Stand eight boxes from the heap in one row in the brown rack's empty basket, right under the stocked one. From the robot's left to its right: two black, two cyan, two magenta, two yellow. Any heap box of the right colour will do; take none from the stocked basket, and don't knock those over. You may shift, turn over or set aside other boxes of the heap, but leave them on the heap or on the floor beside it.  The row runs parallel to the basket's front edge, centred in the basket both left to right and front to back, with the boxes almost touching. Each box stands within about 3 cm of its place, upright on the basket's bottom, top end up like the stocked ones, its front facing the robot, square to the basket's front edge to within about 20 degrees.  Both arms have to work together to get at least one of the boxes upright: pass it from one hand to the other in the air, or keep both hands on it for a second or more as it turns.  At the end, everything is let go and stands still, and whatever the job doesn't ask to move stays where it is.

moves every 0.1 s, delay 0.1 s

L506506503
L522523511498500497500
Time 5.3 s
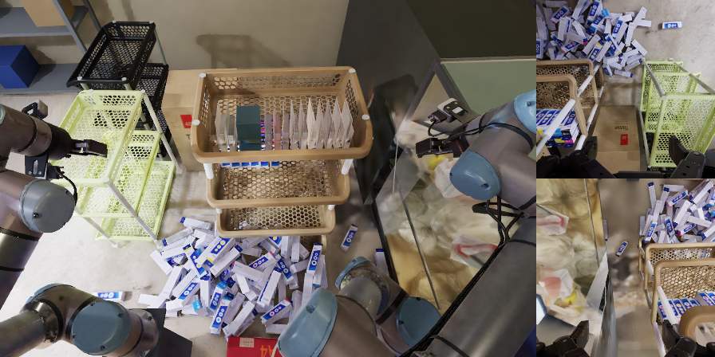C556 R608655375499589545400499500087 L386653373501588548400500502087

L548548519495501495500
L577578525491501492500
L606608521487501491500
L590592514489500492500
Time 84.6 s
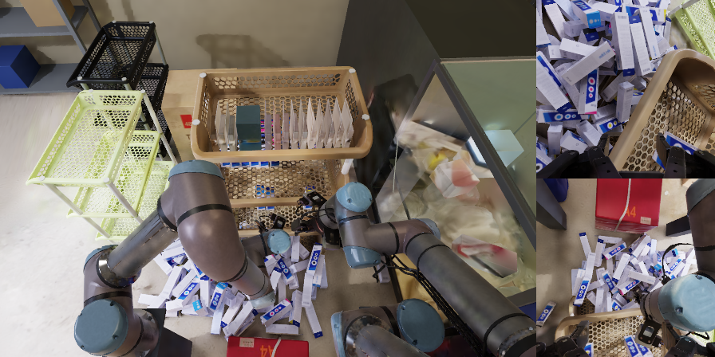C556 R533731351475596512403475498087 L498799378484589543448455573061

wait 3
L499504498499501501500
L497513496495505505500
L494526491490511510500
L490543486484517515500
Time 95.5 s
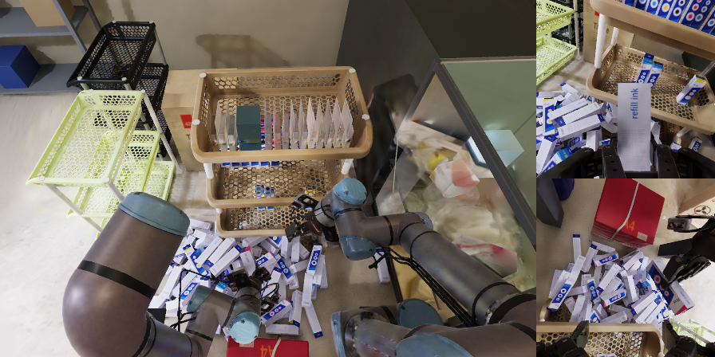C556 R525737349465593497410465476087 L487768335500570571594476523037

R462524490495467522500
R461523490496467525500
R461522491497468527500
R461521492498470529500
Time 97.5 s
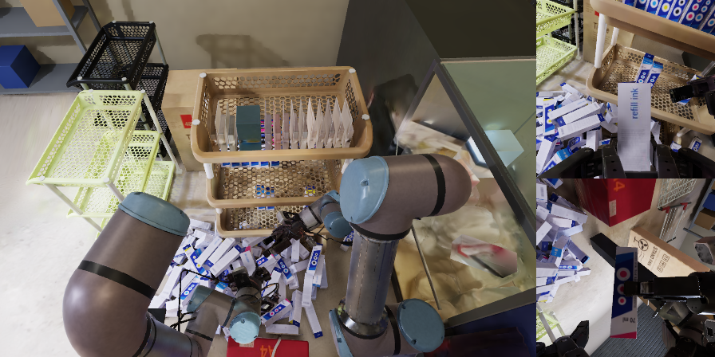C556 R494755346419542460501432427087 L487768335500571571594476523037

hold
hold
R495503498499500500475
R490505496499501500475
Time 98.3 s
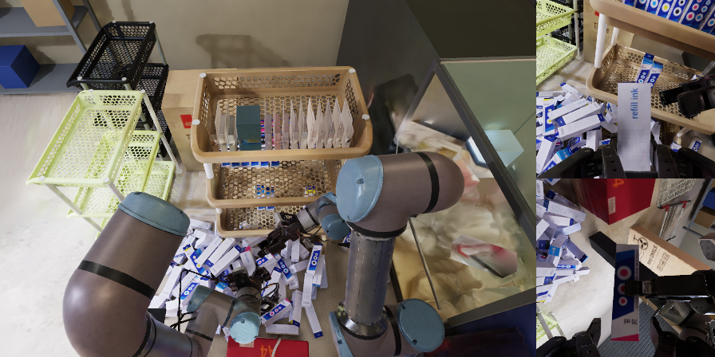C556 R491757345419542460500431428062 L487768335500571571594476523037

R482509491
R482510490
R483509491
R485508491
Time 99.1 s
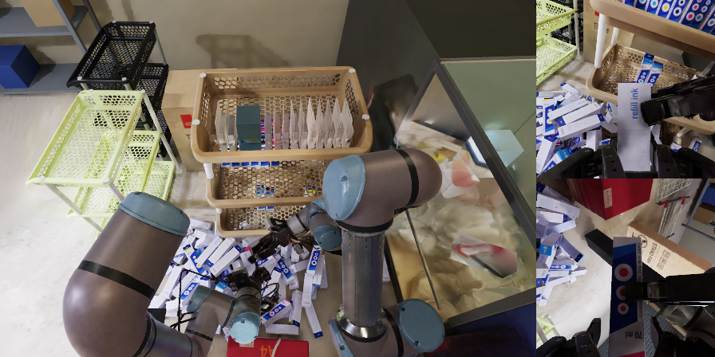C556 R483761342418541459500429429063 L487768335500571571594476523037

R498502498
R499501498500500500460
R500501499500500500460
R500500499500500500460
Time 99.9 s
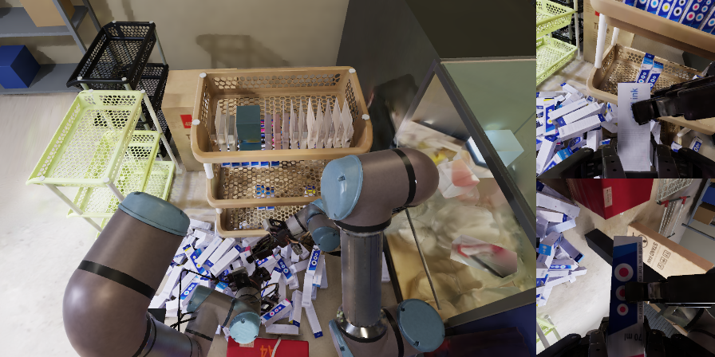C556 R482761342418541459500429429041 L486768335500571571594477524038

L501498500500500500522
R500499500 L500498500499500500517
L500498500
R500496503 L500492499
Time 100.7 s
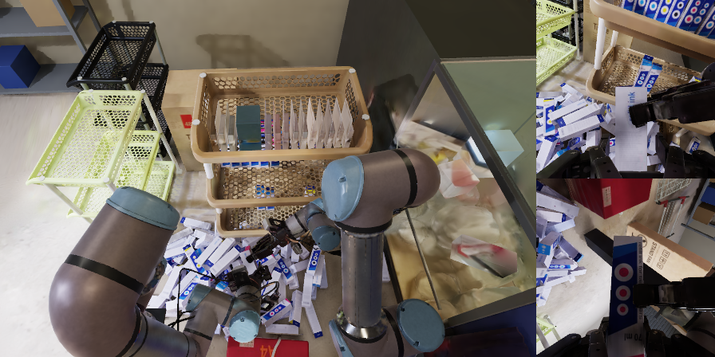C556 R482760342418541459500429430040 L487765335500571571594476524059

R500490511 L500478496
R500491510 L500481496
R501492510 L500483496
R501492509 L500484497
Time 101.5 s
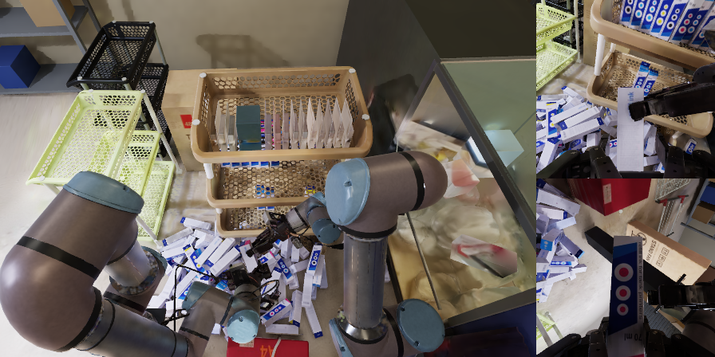C556 R482756346418541459500429430040 L487756334500571571594476524059

R500495507 L500490497
R501495506 L500491498
R501495506 L500492498
R501496505 L500492498
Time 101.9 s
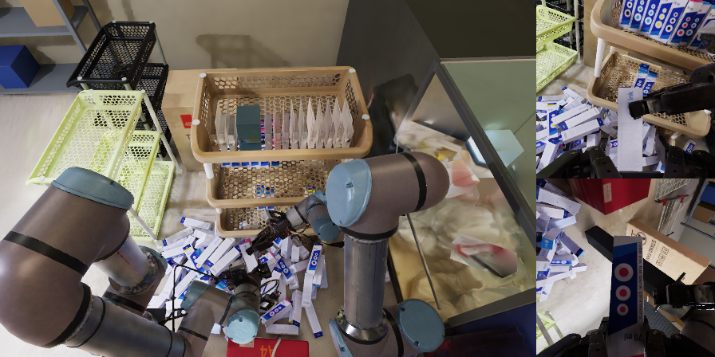C556 R482755347418541459500429430040 L487754333500571571594476524059

R500496505 L500493498
R500497505 L500494498
R500497504 L500494498
R500497504 L500495498
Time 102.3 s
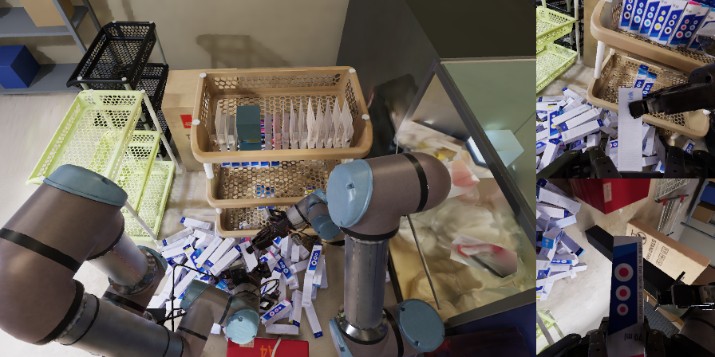C556 R482754347418541459500429430040 L487752333500571571594476524059

R501497504 L500495498
R501497504 L500496499
R501497504 L500496499
R501497504 L500496499
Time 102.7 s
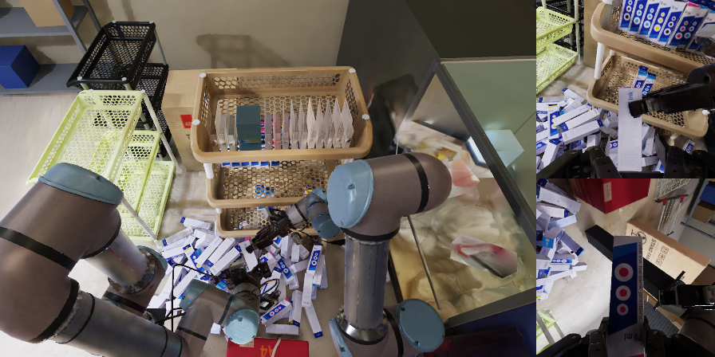C556 R482754348418541459500429430040 L487751333500571571594476524059

R500497504 L500496499
R500498504 L500496498
R500498504 L500496498
R500498504 L500496498
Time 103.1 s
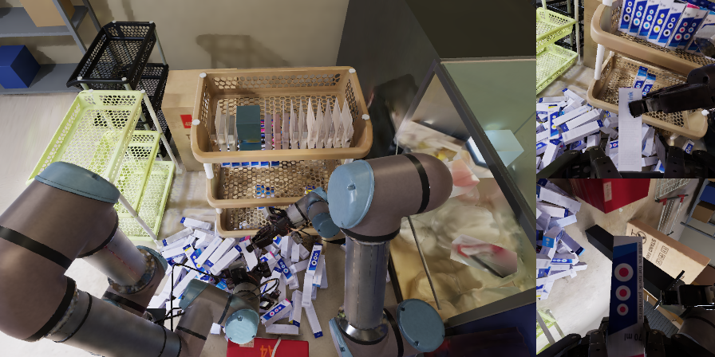C556 R482753348418541459500429430040 L487750333500571571594476524059

R501497503 L501496498
R501498503 L501497499
R501498503 L500498499
R501499503
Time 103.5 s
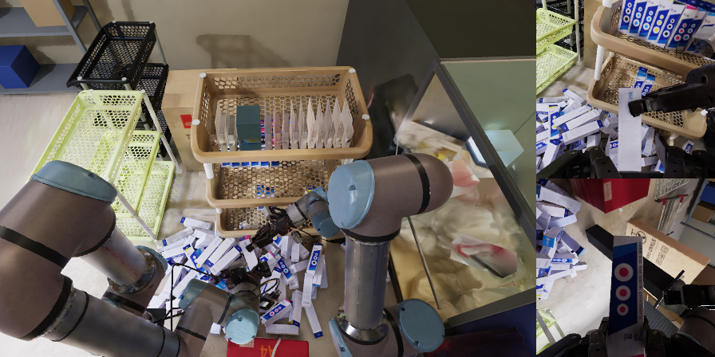C556 R482753349418541459500429430040 L487749333500571571594476524059

R500499502
R500499502
R500499502
R500499502
R500499502
R500499502
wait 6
R501502500
R501505500500500498490
R503511500502499496490
R504518501503499493490
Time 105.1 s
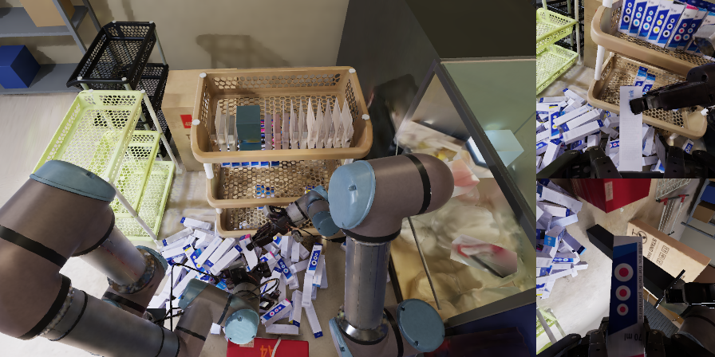C556 R482753350418541459500429429040 L487748332500571570594476524059

R505526503505499491490
R506533504507499488490
R508540507509500486490
R510545511510502484490
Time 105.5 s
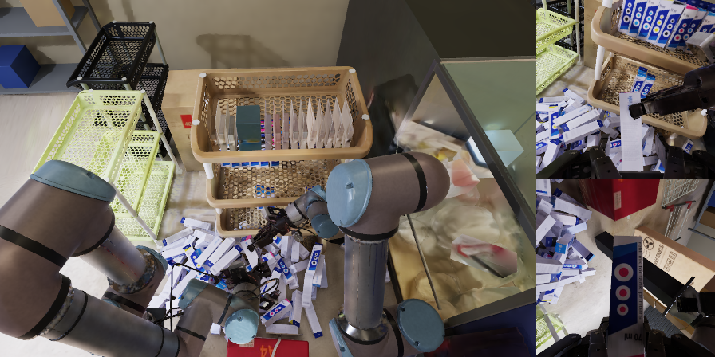C556 R484758351422549461495432426040 L487748333500571570594476524059

R512549515512504482490
R513550521514506481490
R514550526516508480490
R515549532517511480490
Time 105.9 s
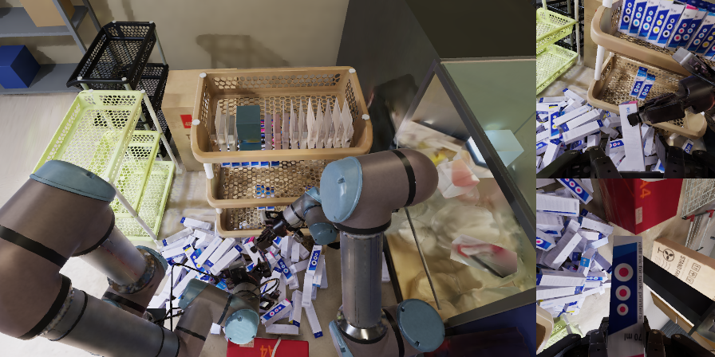C556 R486769354429563468484441421040 L487748333500571570594476524059

R516545537519514480490
R516541541520517482490
R517534545521520483490
R517527547522523486490
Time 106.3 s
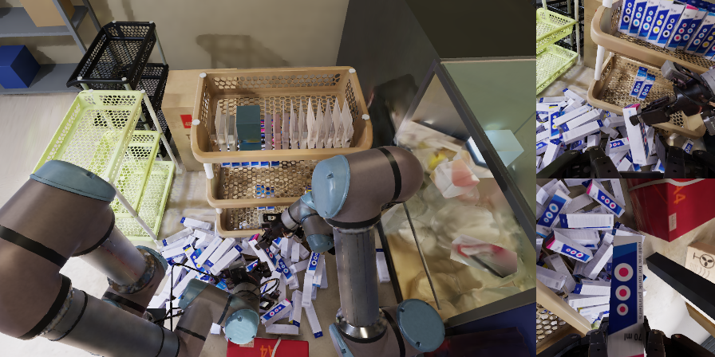C556 R490780363439578485466458416040 L487748333500571570594476524059

R518519548523525488490
R518510548523526491490
R519502547523527494490
R519495544523527497490
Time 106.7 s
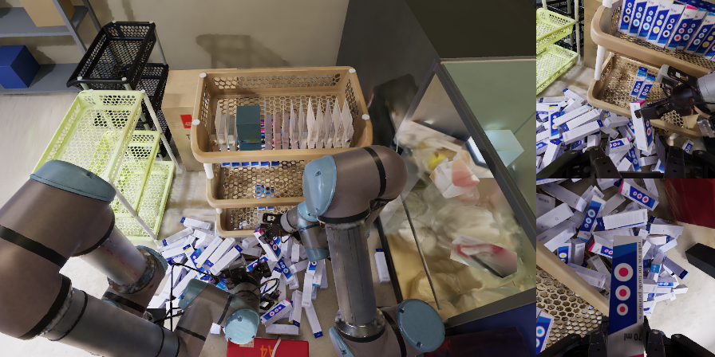C556 R495786375448585512446479419040 L487748333500571570594476524059

R519489541522527499490
R518484536521526502490
R518481531519525503490
R517479526518523505490
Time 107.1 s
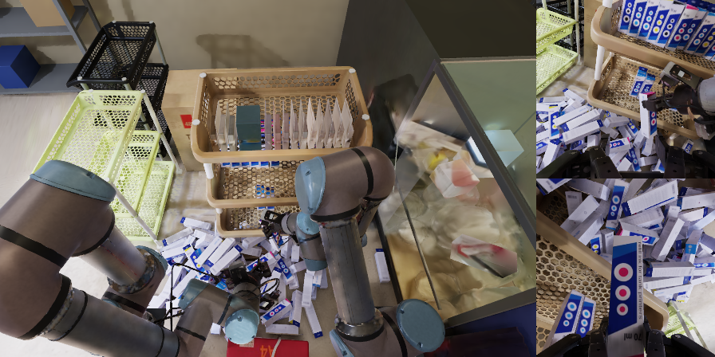C556 R500784386456581539428495430040 L487748333500571570594476524059

R515479521516520505490
R514481516513517505490
R511484511510514505490
R508489507507510504490
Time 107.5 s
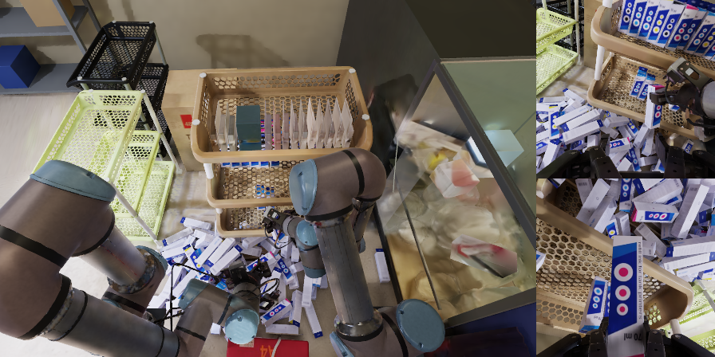C556 R504778392462573557417501444040 L487748333500571570594476524059

R505493503505506503490
R503497501503503502490
hold
hold
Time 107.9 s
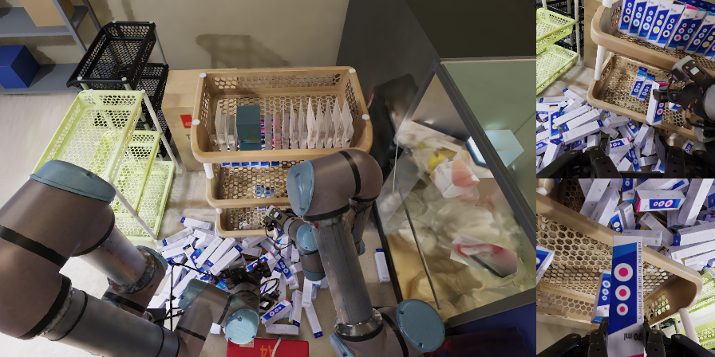C556 R506776393464569563414501449040 L487748333500571570594476524059

R500501498
R500501498
R500501498
R500501498
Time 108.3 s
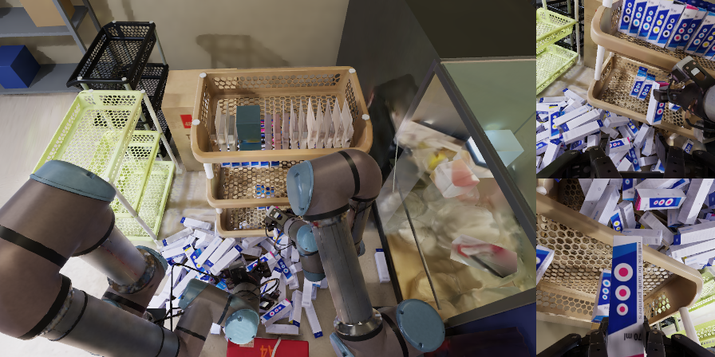C556 R506776393464568563414501450040 L487748333500571570594476524059

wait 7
R505501504503504501490
R510502508507508502490
R515503511511511503490
R518503514513514504490
R520503514515515505490
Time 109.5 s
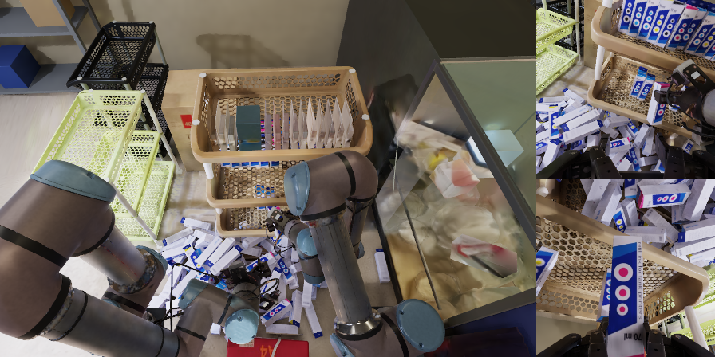C556 R508777394467565568411502454040 L487748333500571570594476524059

R520503514515516505490
R521503514516516505490
R521503514516516505490
R521503514516516505490
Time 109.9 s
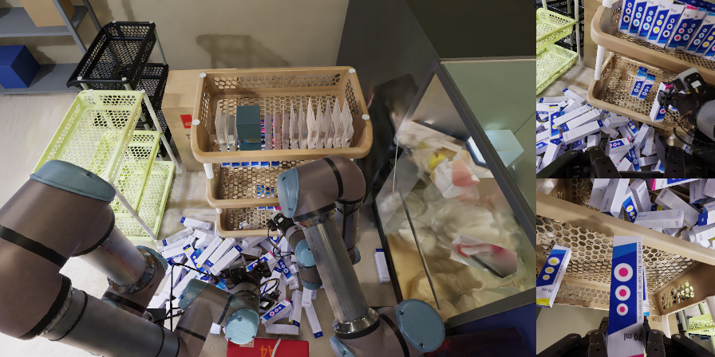C556 R513778397474555580406504467040 L487748333500571570594476524059

R521503514516516505490
R521503514516516505490
R521504514516516505490
R521504514515515505490
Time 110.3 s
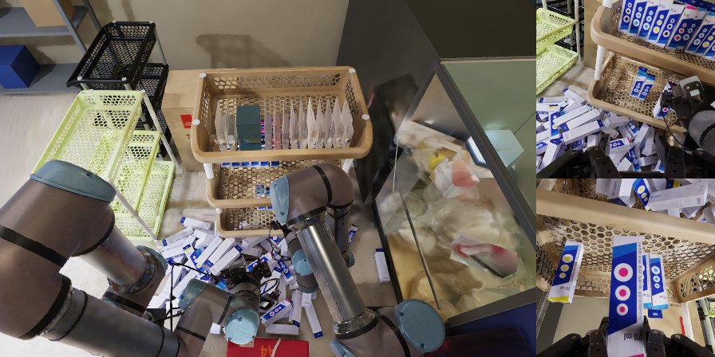C556 R518779400484543589402505480040 L487748333500571570594476524059

R521504514515515505490
R517505514512512504490
R513507515510510503490
R509509516507506502490
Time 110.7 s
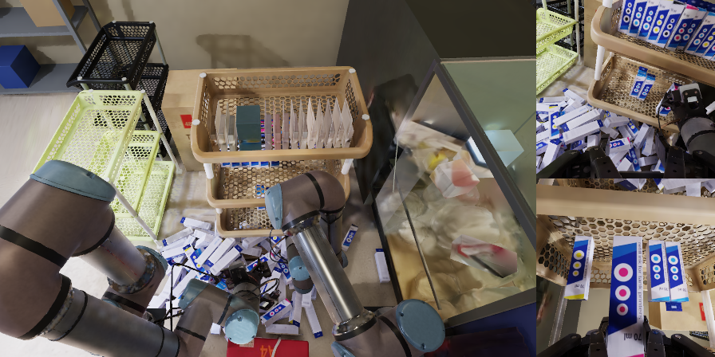C556 R522780404494531595400503492040 L487748333500571570594476524059

R505511518504504502490
R503512519502502501490
R502513521
R501514521
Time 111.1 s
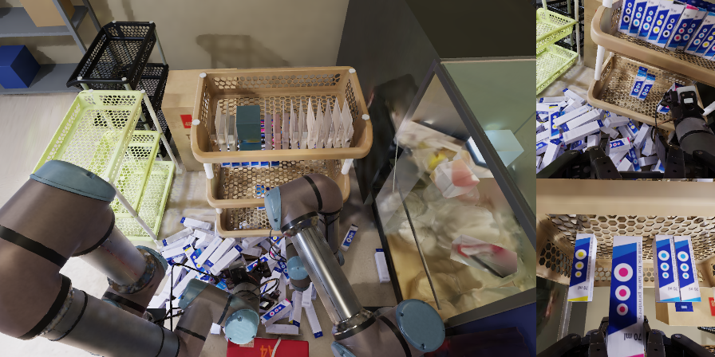C556 R524782407497527596400502497040 L487748333500571570594476524059

R500515521
R500513518
R500513518
R501513519
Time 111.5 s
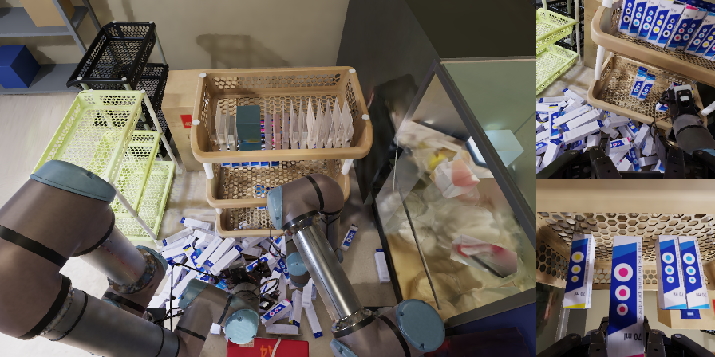C556 R524785412497527596400502497040 L487748333500571570594476524059

R501513520
R501514520
R500514521
R500514521
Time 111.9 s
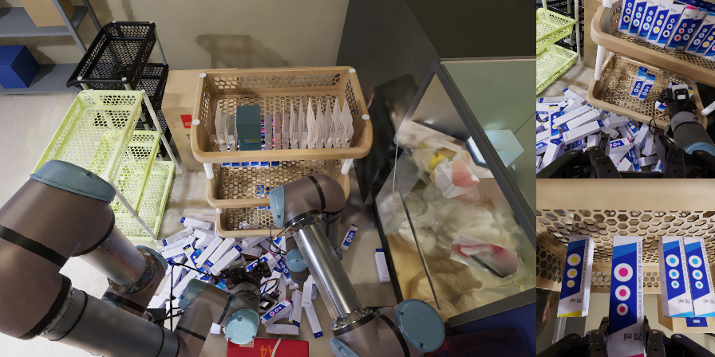C556 R524789416497527596400502497040 L487748333500571570594476524059

R500515521
R500515521
R500511517
R500511517
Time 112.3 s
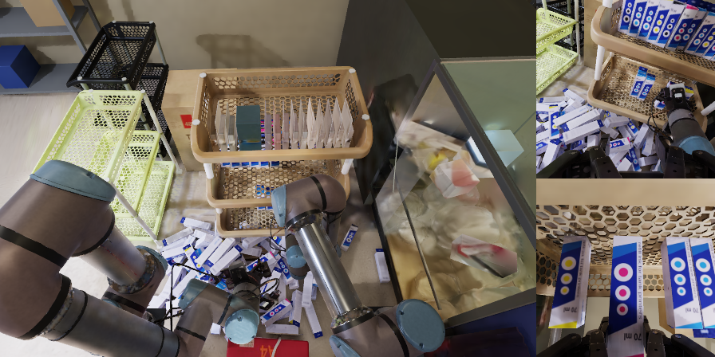C556 R524792421497527596400502497040 L487748333500571570594476524059

R500510518
R500511520
R500511520
R500509521
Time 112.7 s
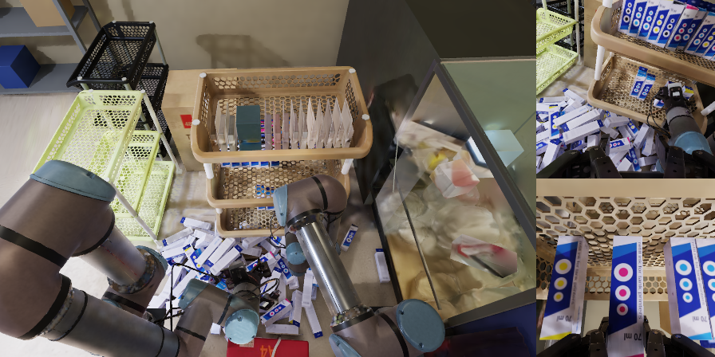C556 R524795425497527596400502497040 L487748333500571570594476524059

R500507522
R500506517
R500506513
R500505508501500500514
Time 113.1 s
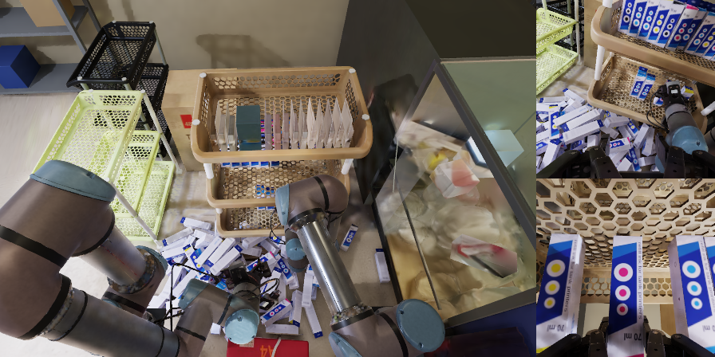C556 R524796430497527596400502497040 L487748333500571570594476524059

R501504505501500500512
R501503503500500500512
R501502502500500500512
R501501501500500500512
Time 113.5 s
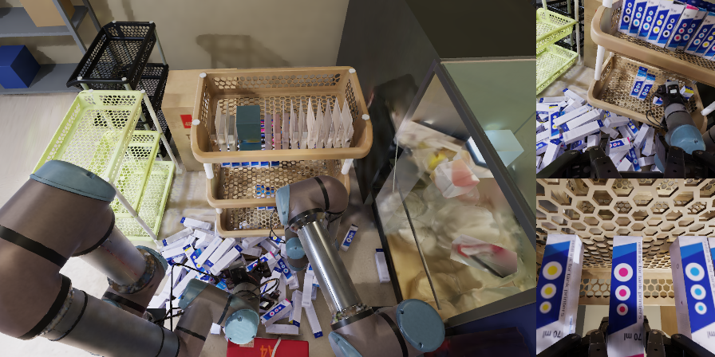C556 R524798431497527596400502497047 L487748333500571570594476524059

hold
R501500496
R501498491
R501498487
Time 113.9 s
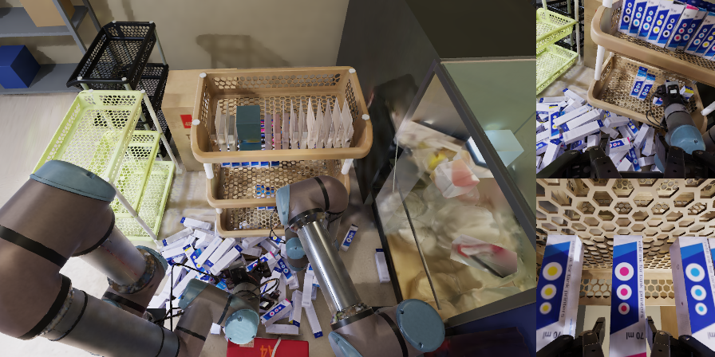C556 R525798431497527596400502497052 L487748333500571570594476524059

R501497485
R501497485
R501497486
R501497490
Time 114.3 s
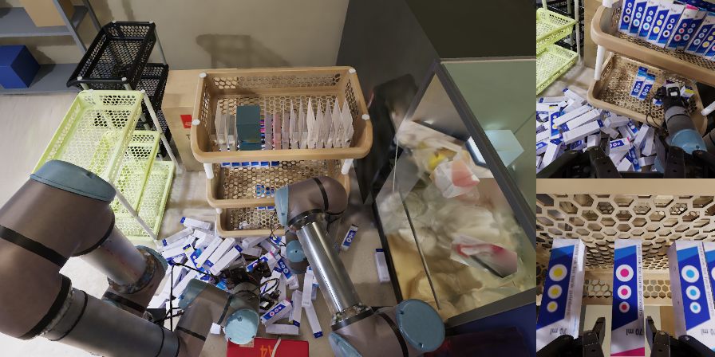C556 R525797427497527596400502497052 L487748333500571570594476524059

R500499491500500500512
R500500491500500500512
R500501491500500500512
R501502492500501500512
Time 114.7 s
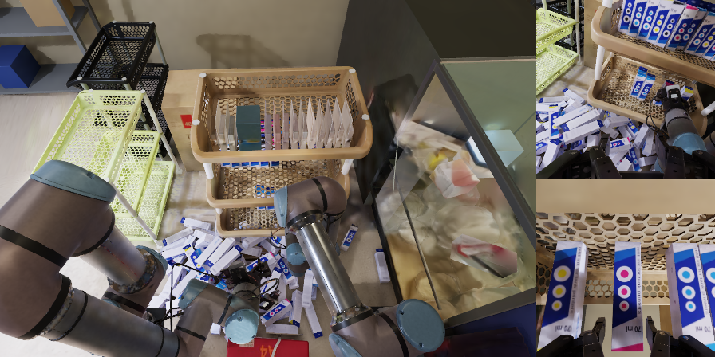C556 R525797425497527596400502497056 L487748333500571570594476524059

R501504493500501500505
R501505494
R501505495
R500505496
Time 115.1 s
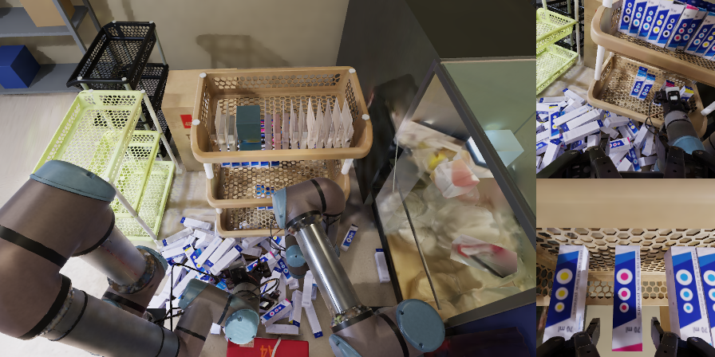C556 R525798423498527596400502497064 L487748333500571570594476524059

R500504497
R500504497
R500504497
R500504498
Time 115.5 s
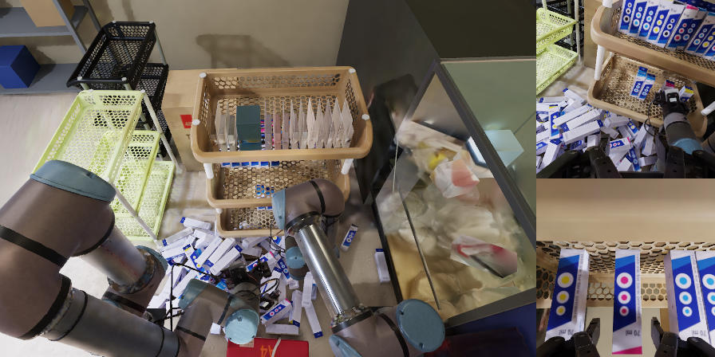C556 R525799422498527596400502498064 L487748333500571570594476524059

R500503498
R500503498
R500503498
R500503498
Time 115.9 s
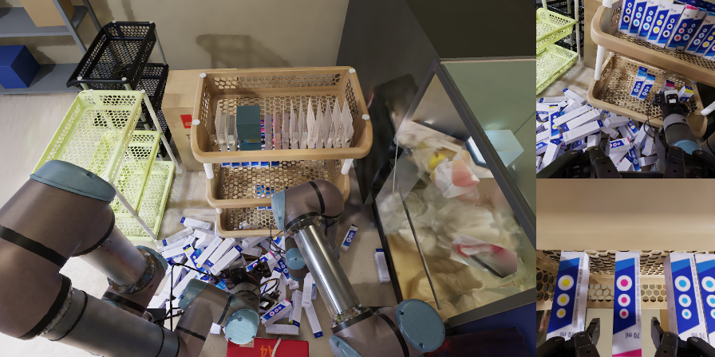C556 R525800421498527596400502498064 L487748333500571570594476524059

R501503498
R501503498
R501503498
R500503498
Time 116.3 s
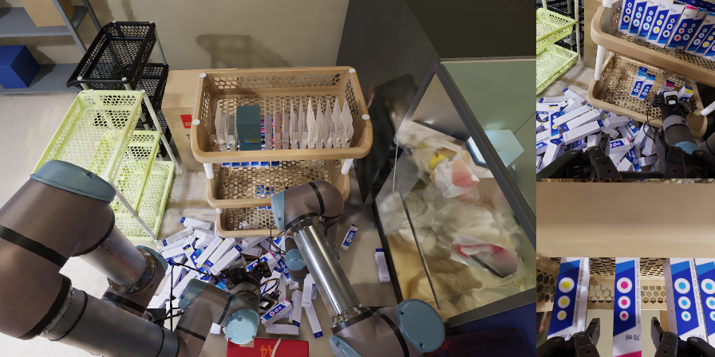C556 R525801421498527596400502498064 L487748333500571570594476524059

R500502499
hold
hold
hold
